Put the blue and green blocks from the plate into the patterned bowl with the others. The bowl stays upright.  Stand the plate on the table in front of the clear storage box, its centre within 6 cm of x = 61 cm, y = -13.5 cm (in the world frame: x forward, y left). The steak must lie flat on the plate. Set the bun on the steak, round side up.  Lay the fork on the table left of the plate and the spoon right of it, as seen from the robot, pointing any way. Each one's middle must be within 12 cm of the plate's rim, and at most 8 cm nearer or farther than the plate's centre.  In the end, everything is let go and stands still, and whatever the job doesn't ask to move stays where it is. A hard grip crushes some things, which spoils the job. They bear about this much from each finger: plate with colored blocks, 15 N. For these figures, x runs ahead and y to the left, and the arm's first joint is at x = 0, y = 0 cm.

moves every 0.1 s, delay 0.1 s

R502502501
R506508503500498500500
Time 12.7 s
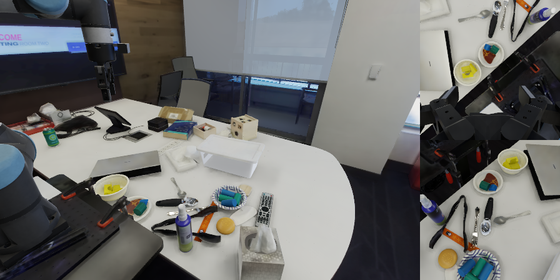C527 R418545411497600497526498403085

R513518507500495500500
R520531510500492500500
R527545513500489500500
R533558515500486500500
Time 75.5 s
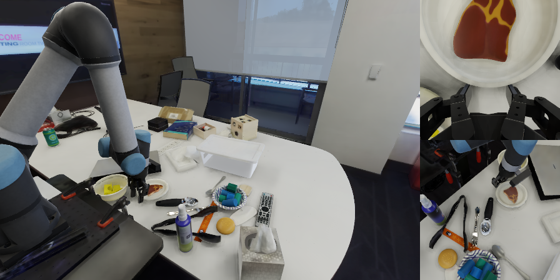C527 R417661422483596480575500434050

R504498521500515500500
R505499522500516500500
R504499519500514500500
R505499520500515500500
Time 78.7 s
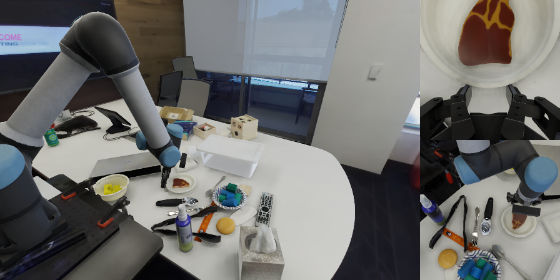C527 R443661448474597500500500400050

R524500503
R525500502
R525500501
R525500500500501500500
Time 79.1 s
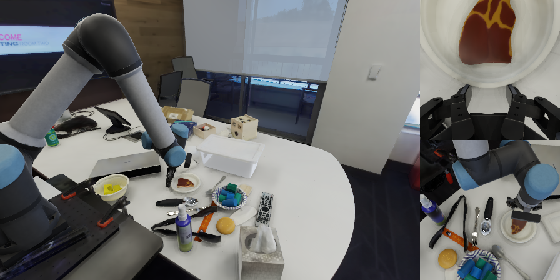C527 R449661448474597500498500400050

R524500500
R524500500
R524500500
R519500500
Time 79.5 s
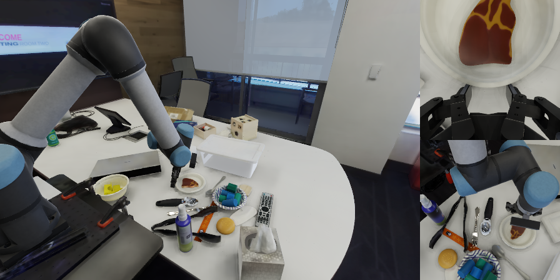C527 R455661448474597501497500400050

R514500500
R506499501
R500499501
R495487501
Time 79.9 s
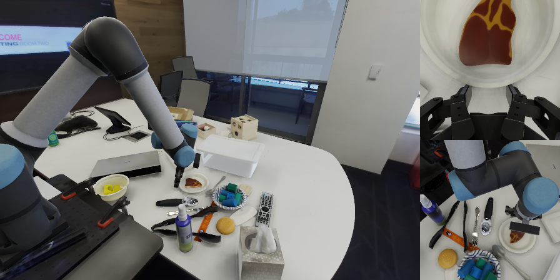C527 R459661448474597501497500400050

R492476501
R496470495501498496469
R500467489501495492469
R504468484501493489469
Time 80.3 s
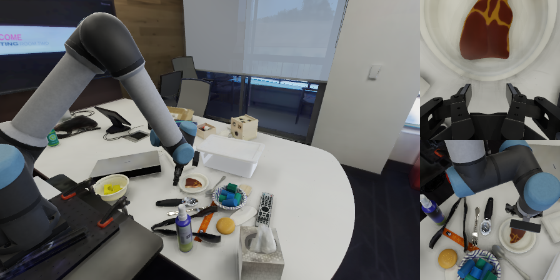C527 R458657448474597500497500400050

R508469480501491486490
R507476484501492489483
R506483489501494492500
R504489494501497495500
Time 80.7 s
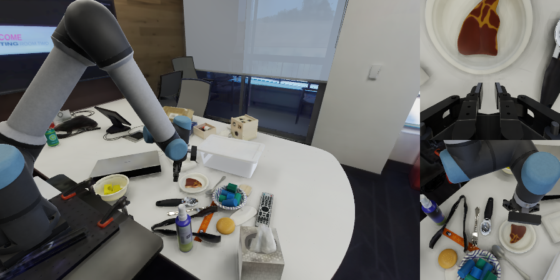C527 R459651443483599500503500400019

R502493498500498497500
R501495499
R501496500
R501497501
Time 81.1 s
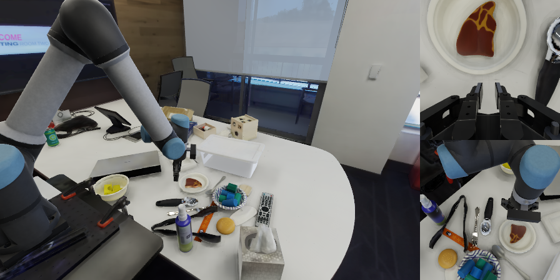C527 R459649442486599499505500400019

R500498501
hold
hold
hold
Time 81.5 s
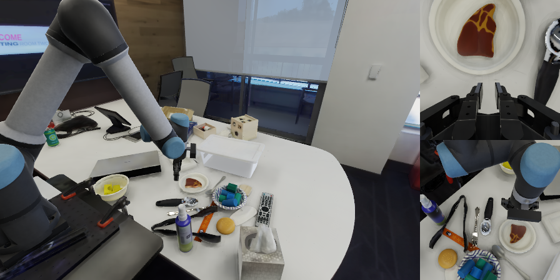C527 R460648442487599499506500400019

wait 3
R505501492501500499500
R518503470502498497500
R534503441502496494500
R546503411502495492500
R550502391501494490500
R545500388500493489500
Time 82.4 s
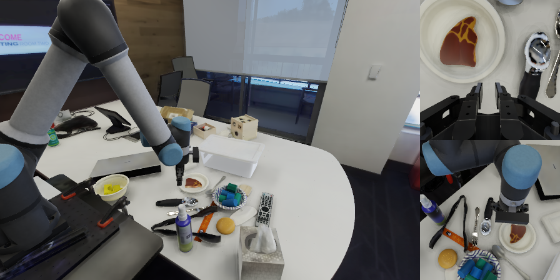C527 R466649431491600501509502400019

R533499404499494491500
R521498432499496493500
R512499458499498496500
R506499477
